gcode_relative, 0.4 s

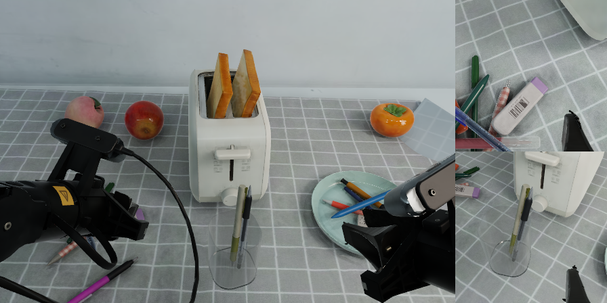R 261 -130 195, 71 44 -55, 53 -84 2, 27. L 341 157 130, 63 -25 -73, -40 -91 -4, 28. Camera 16 29 525, 74 -3 -67, -1 -100 3

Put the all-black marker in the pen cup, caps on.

T1 G91 G1 X0.0 Y0.0 Z0.0 A0.0 B0.0 C0.0 S28.1
T2 G91 G1 X10.4 Y44.7 Z-8.4 A4.4 B8.4 C6.2 S27.2
